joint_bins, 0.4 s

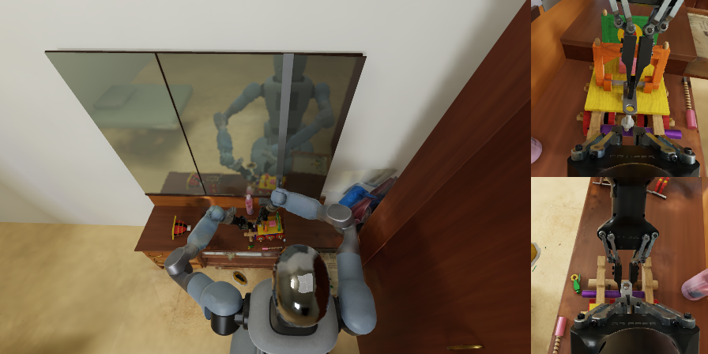R joints 31 84 -82 60 53 -25 -46, 546 152 141, -2 43 -90, 99 15 5, 6. L joints 11 -43 30 -65 -27 6 64, 544 180 76, 10 -71 -69, -99 -17 3, 16. Camera -124 76 1340, 66 2 -75, 3 -100 0

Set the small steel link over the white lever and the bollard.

126 130 126 126 126 129 129 0 128 128 128 128 128 128 128 0
